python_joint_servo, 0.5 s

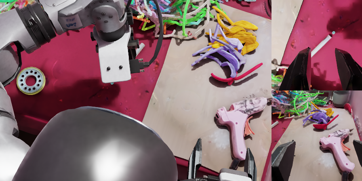R joints 52 -16 13 -44 7 -4 3, 163 -137 112, 94 17 -29, 18 -98 -2, 80. L joints -67 50 -56 10 4 -26 -89, 256 92 85, -20 -19 -96, -44 89 -8, 32. Camera 64 -12 775, 21 8 -97, 35 -94 0
right.servo_j([0.908, -0.286, 0.234, -0.761, 0.128, -0.076, 0.045])
right.gripper.move(0.080)
left.servo_j([-1.174, 0.878, -0.983, 0.178, 0.078, -0.449, -1.549])
left.gripper.move(0.032)

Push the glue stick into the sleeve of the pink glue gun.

left.servo_j([-1.324, 0.718, -1.200, 0.429, 0.226, -0.856, -1.486])
